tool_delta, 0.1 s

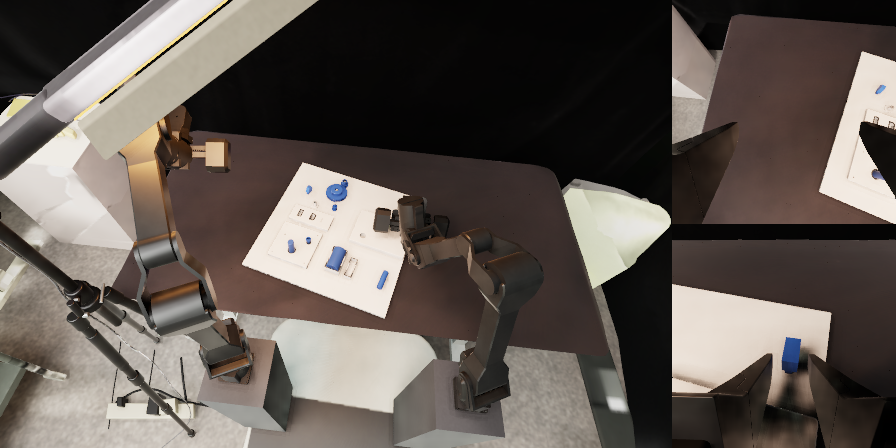R 222 811 584, 11 54 84, 99 0 -14, 25. L -280 566 533, 0 81 58, 100 0 1, 86. Camera 848, 2 83 56, 100 -3 0

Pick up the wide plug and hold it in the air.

R492500506500500500499 L500500500500500500499
